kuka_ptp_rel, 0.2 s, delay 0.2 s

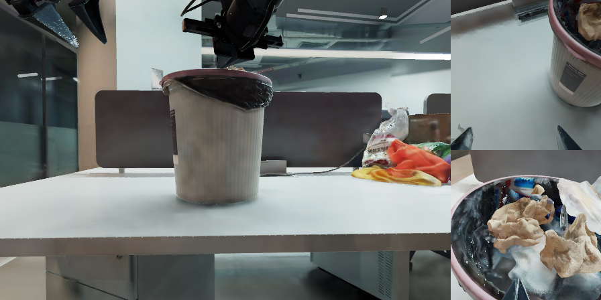R joints 43 93 72 5 19 5, 417 14 270, 87 40 -30, 42 -91 -1, 0. L joints -5 77 82 -42 8 8, 392 249 309, 77 -21 -60, -27 -96 0, 60. Camera -33 -7 122, 100 2 -2, 2 -100 0

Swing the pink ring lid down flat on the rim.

R: PTP_REL {A1 0.47, A2 -1.54, A3 3.97, A4 -6.37, A5 0.57, A6 -0.10}
L: GRIP(62.0)
